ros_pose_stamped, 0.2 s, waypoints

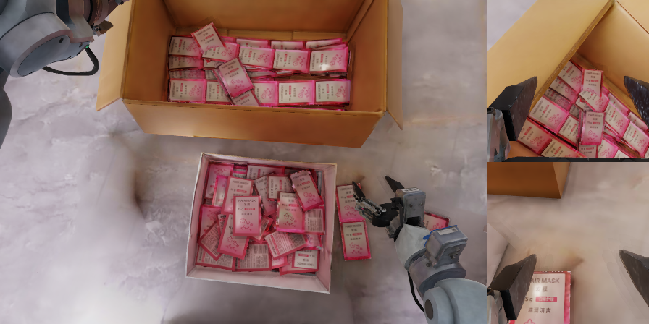R 351 -253 41, 70 17 -69, 17 -98 -7, 76. L 613 214 280, 54 4 -84, 53 -79 31, 75. Camera 302 1 713, 14 4 -99, 1 -100 -4
right_pose: {position: {x: 0.3507, y: -0.2531, z: 0.0413}, orientation: {x: -0.918, y: -0.065, z: -0.386, w: 0.063}}
right_gripper: {position: 0.0760}
left_pose: {position: {x: 0.6132, y: 0.2142, z: 0.2798}, orientation: {x: 0.906, y: 0.316, z: 0.273, w: 0.075}}
left_gripper: {position: 0.0753}

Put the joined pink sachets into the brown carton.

right_pose: {position: {x: 0.3183, y: -0.2379, z: 0.0365}, orientation: {x: -0.945, y: -0.053, z: -0.321, w: 0.040}}
right_gripper: {position: 0.0756}
left_pose: {position: {x: 0.6132, y: 0.2142, z: 0.2797}, orientation: {x: 0.906, y: 0.317, z: 0.272, w: 0.075}}
left_gripper: {position: 0.0763}
